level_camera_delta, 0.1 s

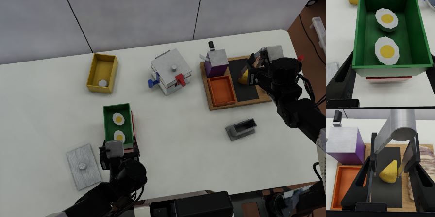R 294 752 412, -14 52 84, 99 -1 16, 46. L -131 804 171, -12 47 88, 99 1 13, 82. Camera 922, 0 95 33, 100 0 0

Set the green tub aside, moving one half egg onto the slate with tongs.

R500500500500500500498 L501494501501499499478
